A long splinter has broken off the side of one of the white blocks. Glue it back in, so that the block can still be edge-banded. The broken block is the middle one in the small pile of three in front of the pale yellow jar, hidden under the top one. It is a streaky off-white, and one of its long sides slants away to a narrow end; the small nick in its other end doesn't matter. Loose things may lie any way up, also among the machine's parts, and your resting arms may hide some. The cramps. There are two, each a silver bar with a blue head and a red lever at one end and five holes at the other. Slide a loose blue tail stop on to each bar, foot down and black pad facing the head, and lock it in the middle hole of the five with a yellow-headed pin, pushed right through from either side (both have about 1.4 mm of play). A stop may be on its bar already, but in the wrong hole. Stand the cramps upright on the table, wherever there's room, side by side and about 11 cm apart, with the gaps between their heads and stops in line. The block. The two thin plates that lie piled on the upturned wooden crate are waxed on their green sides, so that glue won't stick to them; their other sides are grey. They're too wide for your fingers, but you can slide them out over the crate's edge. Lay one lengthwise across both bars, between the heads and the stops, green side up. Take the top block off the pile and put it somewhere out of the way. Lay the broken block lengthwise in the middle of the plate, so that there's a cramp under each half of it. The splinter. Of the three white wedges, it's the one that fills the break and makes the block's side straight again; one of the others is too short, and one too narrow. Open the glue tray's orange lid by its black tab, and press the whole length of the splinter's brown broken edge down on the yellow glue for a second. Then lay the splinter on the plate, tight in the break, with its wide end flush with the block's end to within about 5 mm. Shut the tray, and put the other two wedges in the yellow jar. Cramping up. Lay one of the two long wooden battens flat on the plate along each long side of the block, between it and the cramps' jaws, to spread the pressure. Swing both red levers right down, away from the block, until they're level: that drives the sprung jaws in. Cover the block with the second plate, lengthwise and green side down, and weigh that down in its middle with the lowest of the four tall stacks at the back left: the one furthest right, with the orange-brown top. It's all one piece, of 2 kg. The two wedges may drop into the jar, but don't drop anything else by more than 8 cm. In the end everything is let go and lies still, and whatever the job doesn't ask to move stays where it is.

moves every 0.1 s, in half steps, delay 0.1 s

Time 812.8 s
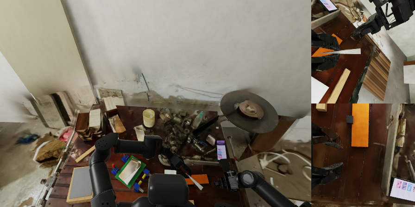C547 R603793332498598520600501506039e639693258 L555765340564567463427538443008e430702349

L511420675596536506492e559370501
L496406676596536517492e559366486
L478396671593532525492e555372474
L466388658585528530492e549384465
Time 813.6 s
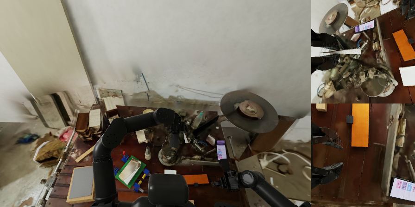C547 R603793332498598520600501506039e639693258 L548730398538587531409529530008e449661343

L500494506
hold
hold
hold
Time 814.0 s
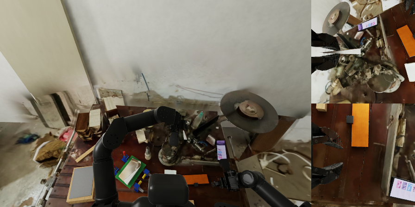C547 R603793332498598520600501506039e639693258 L547728400537587534409526531008e450659342

L495504519503498499492e499504502
L472514575510492497492e496514509
L435528644519486496492e494530517
L389542698525480501492e489544524
L345554717529478507492e488554525
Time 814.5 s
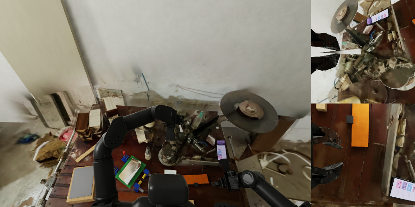C547 R603793332498598520600501506039e639693258 L540731420536582545408525529008e449663344

L313562707529480513492e486556525
L291562680526482521492e487556523
L299554642521484523492e488552519
L333542597514490520492e491542514
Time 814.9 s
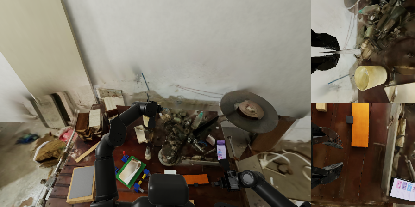C547 R603793332498598520600501506039e639693258 L503741459521573565403509522008e447673348

L392528553508494514492e495528509
L454512521504496506492e497512503
L492504505
hold
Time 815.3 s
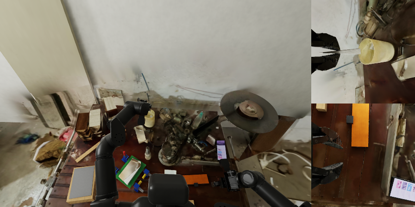C547 R603793332498598520600501506039e639693258 L485745469513570570402500518008e445678350

hold
hold
L497518503
L494532504
L494546500
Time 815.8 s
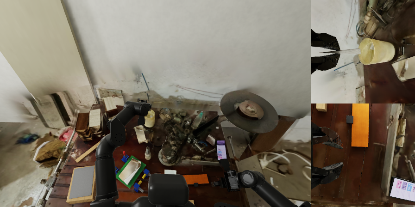C547 R603793332498598520600501506039e639693258 L485747470513570570402500518008e445678350

L496546499
L499548497
L499548497
L499532497
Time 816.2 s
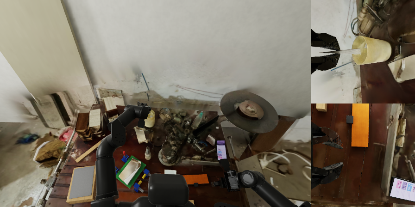C547 R603793332498598520600501506039e639693258 L484755470513570570402500518008e445682351

L501514498
L500502500498500499524
L500500500500500500524
L503500499500500500520
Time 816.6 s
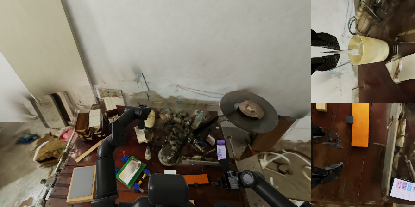C547 R603793332498598520600501506039e639693258 L484758470513571570402500518016e445684351

L503502499499500502509
hold
Le496508500
Le493508502
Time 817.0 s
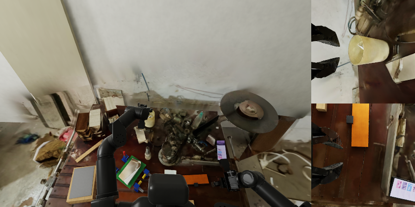C547 R603793332498598520600501506039e639693258 L484758470512571570402499518031e445684351

hold
hold
hold
L499476497
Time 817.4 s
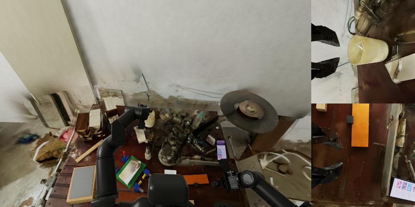C547 R603793332498598520600501506039e639693258 L484758470513571569402500518031e444684351

L500454496
L496430481
L494422464
L497448473
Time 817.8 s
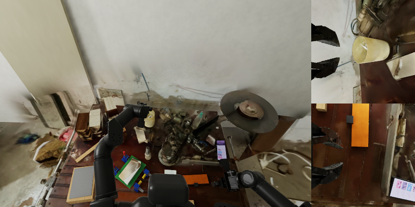C547 R603793332498598520600501506039e639693258 L483750467512571569402499518031e442680350

L503476493
hold
hold
hold
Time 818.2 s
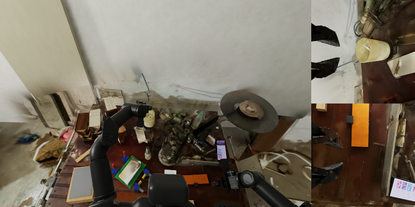C547 R603793332498598520600501506039e639693258 L483745464512571569402499518031e437675348

L486496497500502500500e489496496
L447492488498508506500e464484487
L388486473495512513500e434470471
L339486450491512518500e406462454
L311496418485514518500e387460436
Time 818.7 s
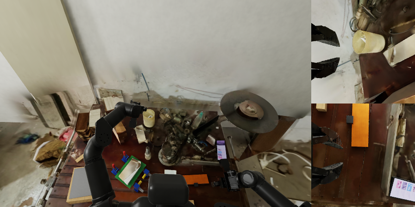C547 R603793332498598520600501506039e639693258 L469744460513574566403494525031e429672344

L304512385478516513500e378468420
L312528358471514508500e379482407
L340540341469510503500e389498404
L378546343471510498500e402512408
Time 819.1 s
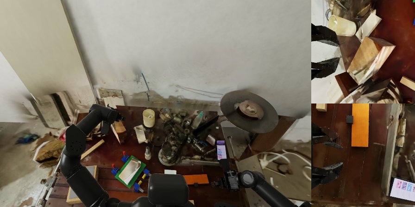C547 R603793332498598520600501506039e639693258 L431749435513585550408492538031e406668329

L414546359474510495500e422522419
L448538388479506492500e444524438
L476522433489504494500e467516462
L492506476e487506484
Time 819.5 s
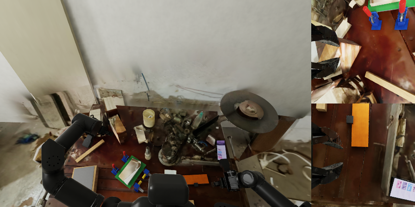C547 R603793332498598520600501506039e639693258 L415758409518592534410502544031e392671315

L500498496
hold
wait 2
L483516511500500504500e503504508
L447556533504502512500e508518524
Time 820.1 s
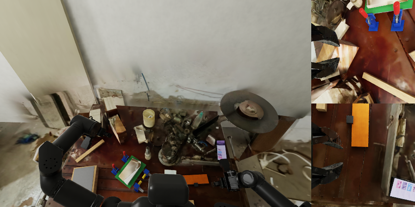C547 R603793332498598520600501506039e639693258 L414759408519592534410502544031e391672314

L407606553506508524500e512536541
L382648541503516533500e515552551
L386662519498524533500e515562551
L410646496491526529500e514560542
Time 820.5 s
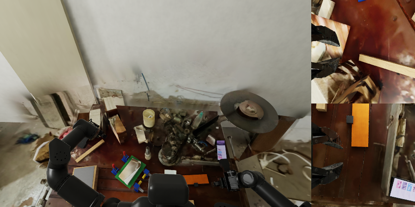C547 R603793332498598520600501506039e639693258 L396778418506592538416484552031e393678320

L444600485491518518500e511542528
L480546490495508507500e504518512
L494512498
hold
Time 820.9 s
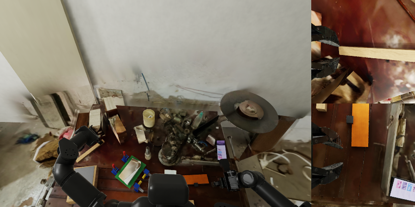C547 R603793332498598520600501506039e639693258 L386795417500594534425477562031e394686325

hold
hold
L502524507500500500514
L502550511500500500514
L500554506499500502511
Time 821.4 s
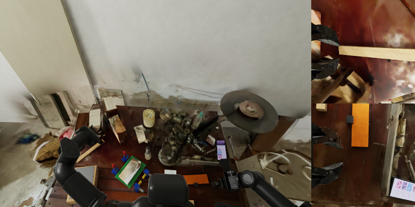C547 R603793332498598520600501506039e639693258 L387797418500594535425477562037e395687327

L497542503499500502505
L499528504
L499522502
L499512502500500500460
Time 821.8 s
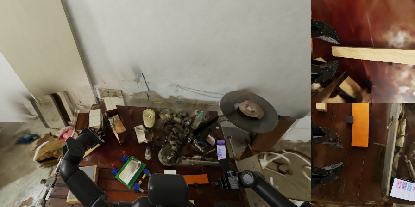C547 R603793332498598520600501506039e639693258 L386805419499594535425477562045e397691330

L501504503500500500460
L501500503500500500463
L502500501500500500469
L500500500500500500469
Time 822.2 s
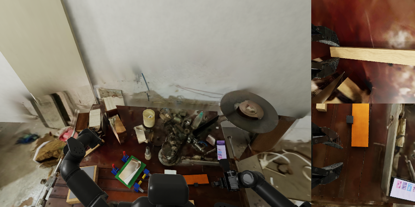C547 R603793332498598520600501506039e639693258 L386806419499594535425477562031e398692330

L500500500500500500469
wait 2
L500486500
L500472500
L499440502
L498418499
L498440506
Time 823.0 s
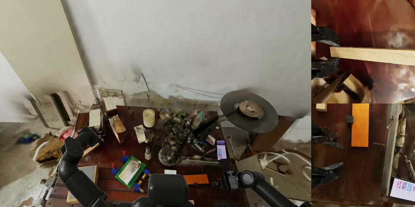C547 R603793332498598520600501506039e639693258 L387798419499594534425477562031e397689329

L498476506
L497500497
L497502497
hold
hold
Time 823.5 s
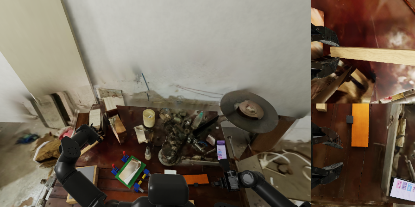C547 R603793332498598520600501506039e639693258 L386793420499594535425477562031e396685327

hold
hold
L502494501501496498490e500496500
L510480502501490496490e501488498
L518460503501480496490e503478497
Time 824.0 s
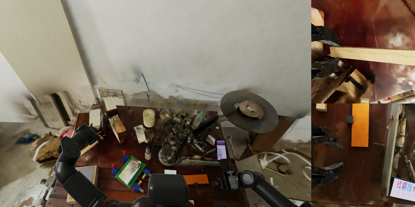C547 R603793332498598520600501506039e639693258 L387793419499594535423477560031e396685327

L530442499500474494490e505466493
L547428490499472491490e505458491
L557420473495472492490e505452487
L567416453488476491490e506448483
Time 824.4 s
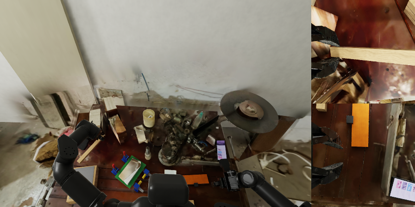C547 R603793332498598520600501506039e639693258 L392783415497595532412483544031e396678325

L576414439486480491490e507448481
L576416428483486494490e507450477
L570422422482494496490e507456477
L562430427484500496490e504462478
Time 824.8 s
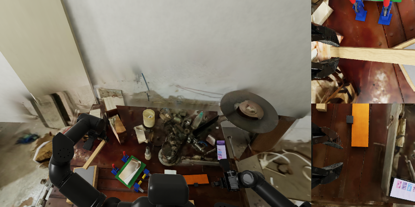C547 R603793332498598520600501506039e639693258 L407768400499598519406493532031e397669322

L544446440488502498490e503472482
L526466465494502500490e502482488
L511484489e501492496
L503494499
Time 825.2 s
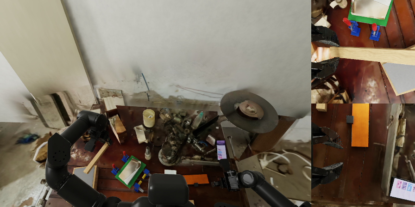C547 R603793332498598520600501506039e639693258 L415759390501599512406497533031e398664318

hold
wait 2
L524500505502504501490e507496505
L583506512506512500490e522486515
L650516510509520499490e541476528
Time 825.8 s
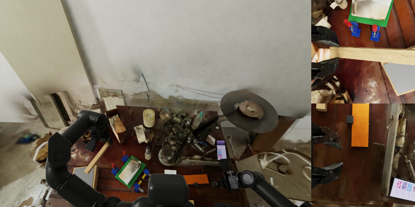C547 R603793332498598520600501506039e639693258 L419758391500599513406496534031e399663319

L682528488508520501490e555472536
L674536459503514503490e559474535
L636538440498508506490e553478531
L583528450496504505490e537488520
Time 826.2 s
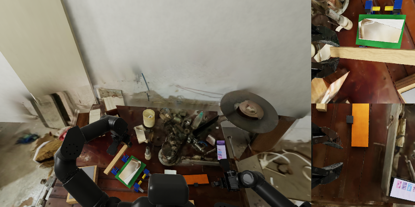C547 R603793332498598520600501506039e639693258 L452763388501598518410493543031e408658325

L531516473e516496508
L507506494
hold
hold
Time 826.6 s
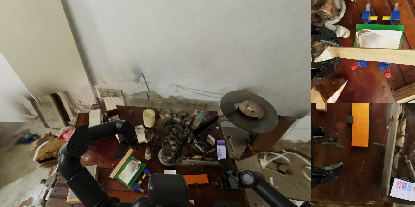C547 R603793332498598520600501506039e639693258 L459765383500599517411492544031e412658328

hold
L497516501503504503490e496512505
L491548507508508512490e487536518
L495578509515512516490e478566530
L503588503520512516490e473582532
L511576498519510512490e474580524
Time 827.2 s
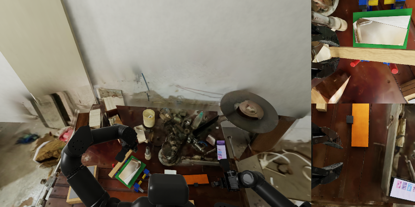C547 R603793332498598520600501506039e639693258 L457775387491596528415478548031e410665331

L514548492513506505490e482556514
L510522491e490526505
L506506496
hold
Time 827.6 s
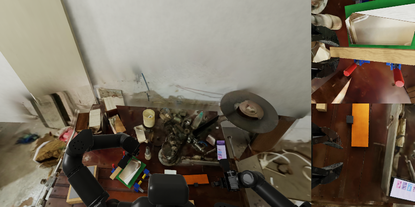C547 R603793332498598520600501506039e639693258 L458783387488593536418471549031e407675334

hold
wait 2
L500508500
L500516500497500501490
L501518498
